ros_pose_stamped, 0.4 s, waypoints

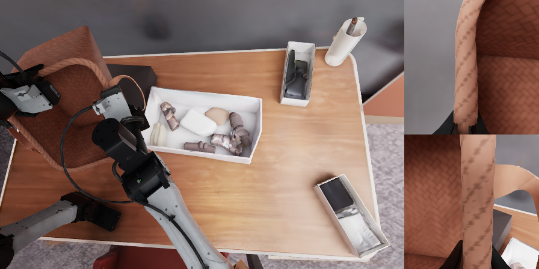R 326 213 331, 59 75 -30, 75 -65 -14, 17. L 309 331 457, 91 9 -40, -36 -30 -88, 8. Camera 214 -144 868, 20 22 -95, 38 -91 -13
right_pose: {position: {x: 0.3256, y: 0.2131, z: 0.3309}, orientation: {x: -0.750, y: -0.299, z: -0.510, w: 0.296}}
right_gripper: {position: 0.0167}
left_pose: {position: {x: 0.3090, y: 0.3313, z: 0.4566}, orientation: {x: -0.692, y: 0.473, z: -0.417, w: 0.352}}
left_gripper: {position: 0.0078}

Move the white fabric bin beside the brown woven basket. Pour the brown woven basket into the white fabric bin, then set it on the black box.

right_pose: {position: {x: 0.3057, y: 0.1831, z: 0.3409}, orientation: {x: -0.750, y: -0.300, z: -0.510, w: 0.295}}
right_gripper: {position: 0.0411}
left_pose: {position: {x: 0.3088, y: 0.3320, z: 0.4574}, orientation: {x: -0.693, y: 0.471, z: -0.417, w: 0.353}}
left_gripper: {position: 0.0000}
